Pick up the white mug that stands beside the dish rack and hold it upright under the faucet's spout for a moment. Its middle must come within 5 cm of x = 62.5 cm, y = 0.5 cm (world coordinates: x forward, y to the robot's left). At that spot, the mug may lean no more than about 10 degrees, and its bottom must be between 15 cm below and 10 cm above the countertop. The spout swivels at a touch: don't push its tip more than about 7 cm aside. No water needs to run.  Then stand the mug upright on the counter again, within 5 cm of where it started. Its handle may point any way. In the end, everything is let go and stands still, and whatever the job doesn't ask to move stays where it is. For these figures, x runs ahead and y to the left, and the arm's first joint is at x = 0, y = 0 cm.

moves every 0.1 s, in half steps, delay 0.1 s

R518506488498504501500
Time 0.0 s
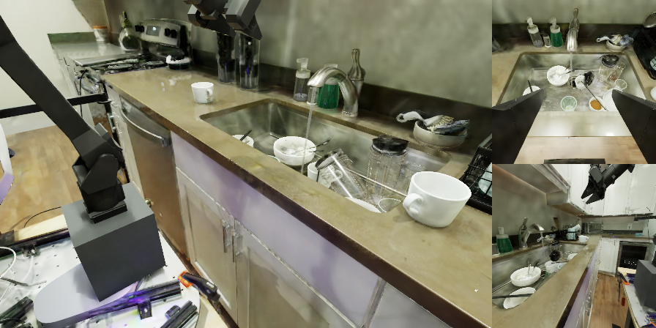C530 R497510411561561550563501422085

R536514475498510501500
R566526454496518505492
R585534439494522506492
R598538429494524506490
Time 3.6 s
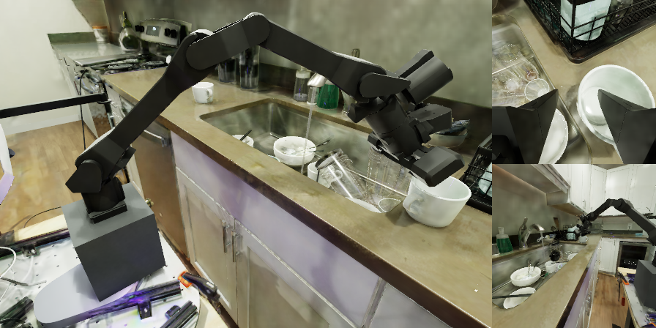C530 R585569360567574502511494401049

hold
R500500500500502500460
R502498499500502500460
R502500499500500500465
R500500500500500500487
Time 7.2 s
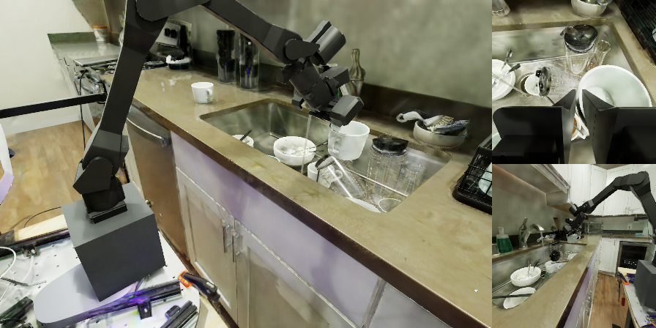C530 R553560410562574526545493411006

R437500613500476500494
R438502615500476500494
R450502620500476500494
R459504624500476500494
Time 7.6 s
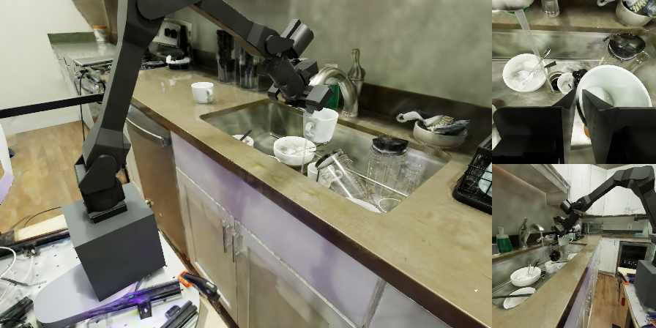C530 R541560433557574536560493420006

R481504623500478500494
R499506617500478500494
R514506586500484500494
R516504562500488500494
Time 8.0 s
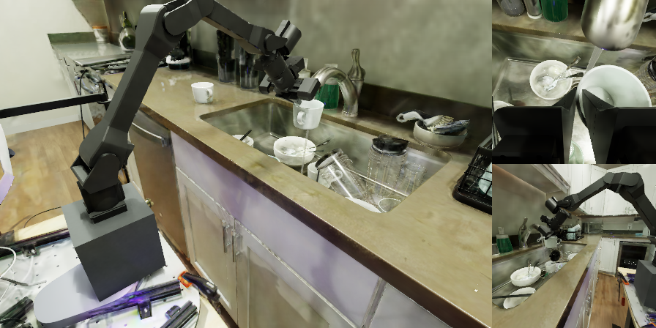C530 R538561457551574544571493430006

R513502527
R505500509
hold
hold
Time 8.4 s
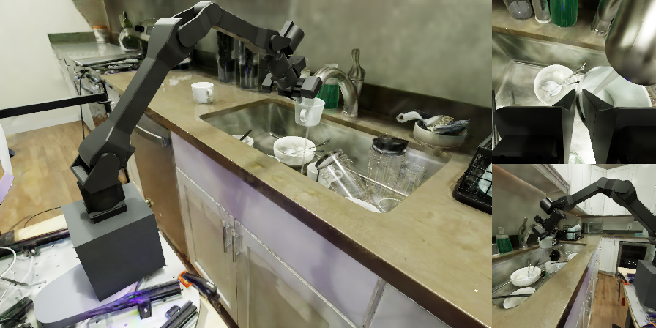C530 R540562463549574546574493433006

hold
hold
hold
hold
hold
hold
R501502497
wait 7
R493498479500504500494
R483496457500508500494
R483498416500516500494
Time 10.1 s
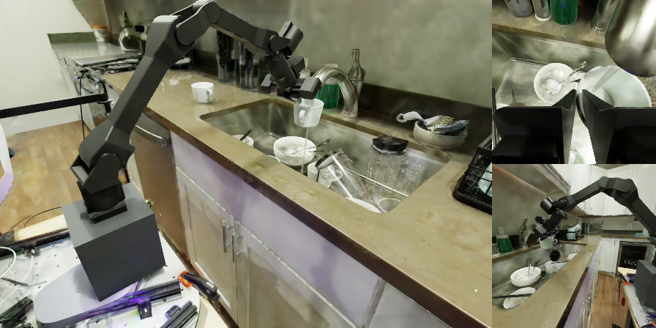C530 R539562460549575545573493432006

R488496385500522500494
R515496370500524500494
R539494368500526500494
R557498377500526500494
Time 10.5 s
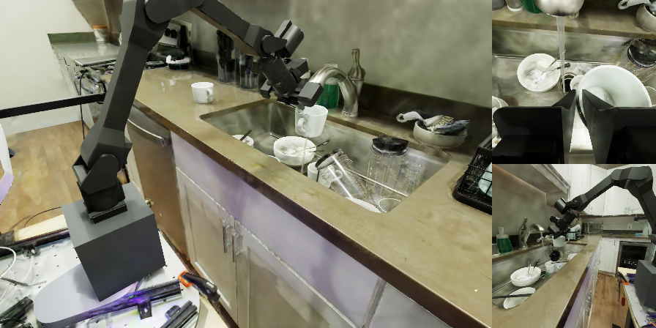C530 R539561438555574537562493422006

R566500381500526500494
R572498382500524500494
R570498383500524500494
R572498382500524500494
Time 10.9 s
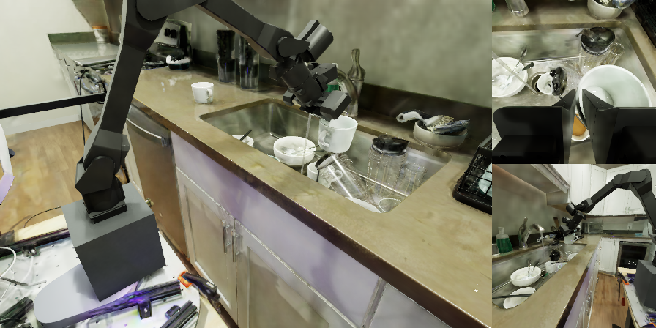C530 R552560413561574527547493412006

R573498384500524500494
R572498382500524500494
R572498382500526500494
R572500379500526500494
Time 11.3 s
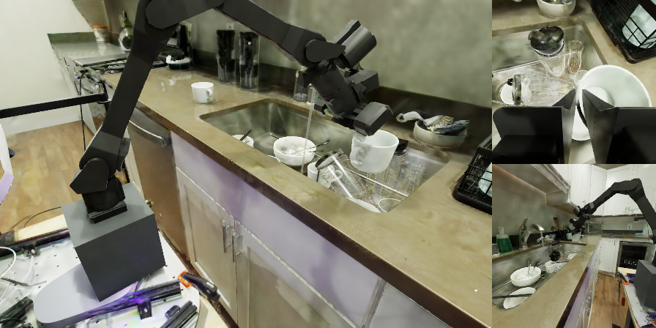C530 R566560389565574516531493405006

R572502382500524500494
R566510397500522500494
R561518409500520500494
R541528443500512500494
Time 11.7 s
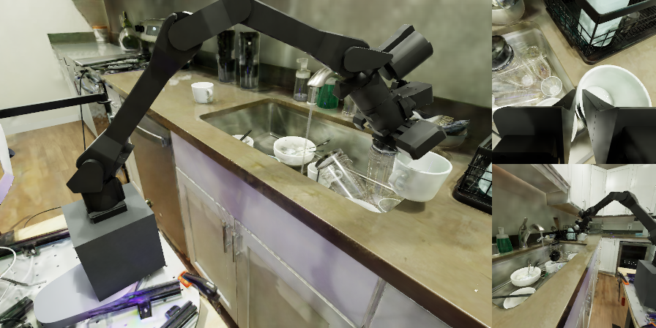C530 R580561366567574505515493401006

R525532468500506500494
R513532490
R508526498
R503510498
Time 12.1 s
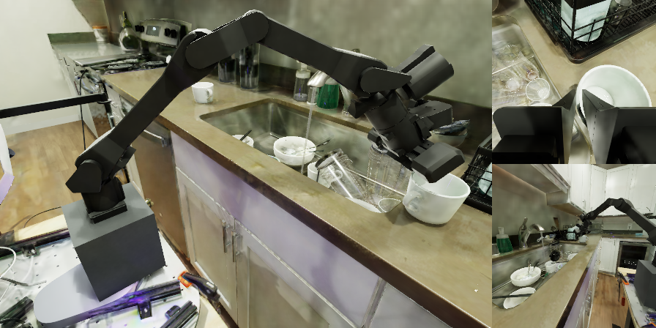C530 R584568360566575502511493401006

R501504497
hold
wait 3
R501502502500500500540
R500500500500502500540
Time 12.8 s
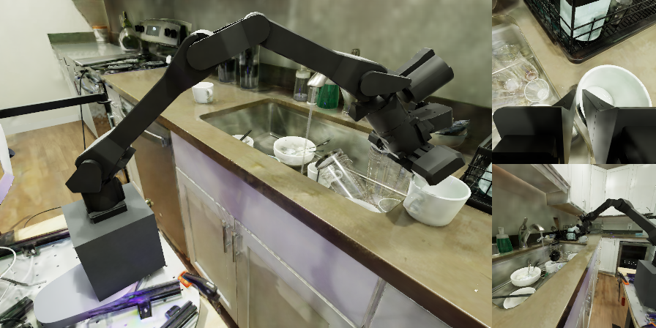C530 R585568360567574502511493401009

R499500503500500500535
R499502498500500500513
hold
hold
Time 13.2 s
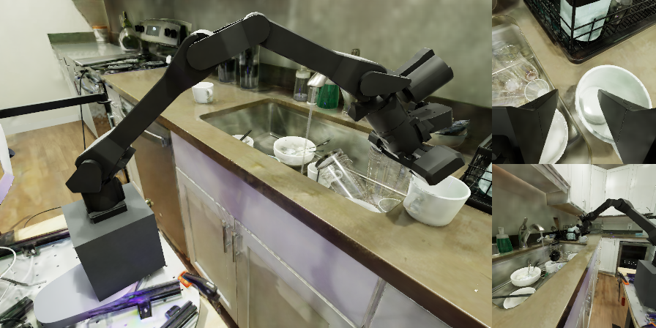C530 R585568360567574502510493401048

hold
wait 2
R495492498
R490482499
R477464499
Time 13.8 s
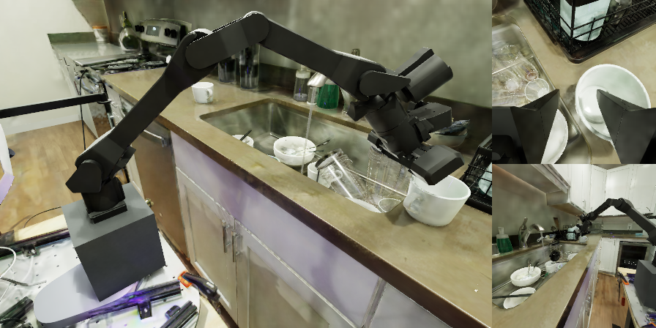C530 R584567360567574502510493401046

R465450499
R454434496
R447420495
R453430494
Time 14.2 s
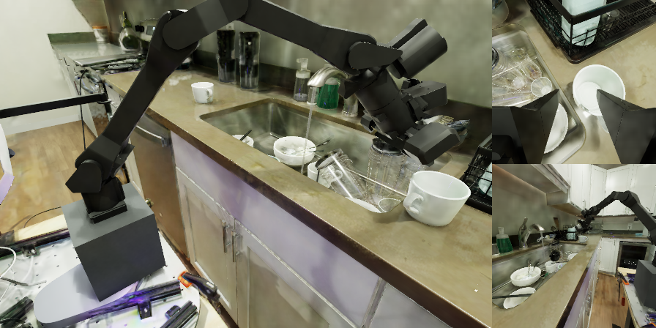C530 R577556359567574502510493401046

R466448496
R483476498
R494496501
R498500501
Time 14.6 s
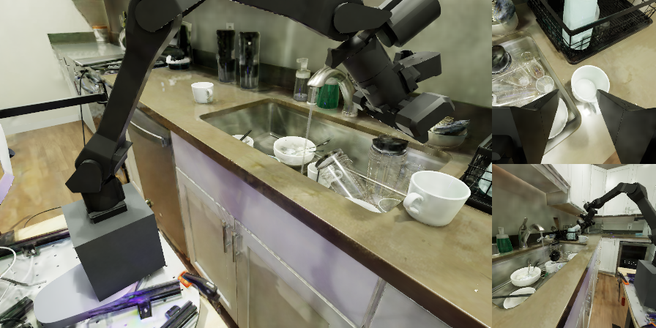C530 R572547359567574502510493401046

hold
hold
hold
hold
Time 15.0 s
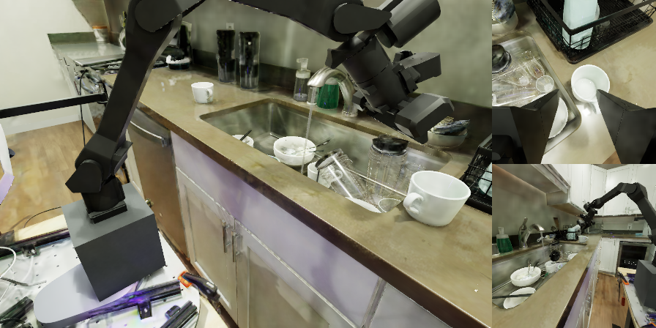C530 R571547359567574502510493401046

hold
hold
hold
hold
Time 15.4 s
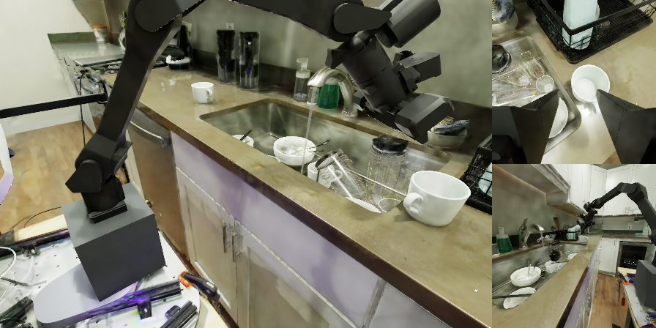C530 R571547359567574502510493401046

hold
hold
hold
hold
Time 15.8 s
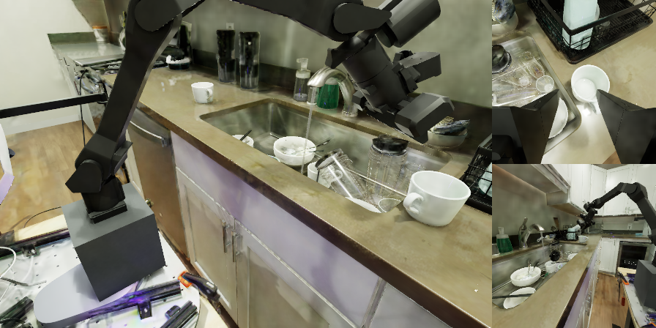C530 R571547359567574502510493401046

done
